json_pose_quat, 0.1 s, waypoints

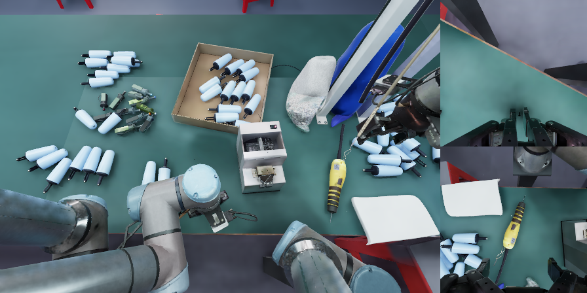R 340 -390 261, 0 1 -100, 0 100 1, 87. L 210 42 15, 0 0 -100, -46 89 0, 13. Camera 86 0 757, 43 1 -90, 1 -100 -1
{"right": {"position": [0.340, -0.390, 0.261], "rotation": [0.001, 0.000, 1.000, 0.003], "gripper": 0.087}, "left": {"position": [0.210, 0.042, 0.015], "rotation": [0.001, -0.237, 0.971, -0.001], "gripper": 0.013}}

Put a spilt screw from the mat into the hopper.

{"right": {"position": [0.340, -0.390, 0.262], "rotation": [0.001, -0.001, 1.000, 0.003]}, "left": {"rotation": [0.001, -0.241, 0.970, 0.000], "gripper": 0.012}}
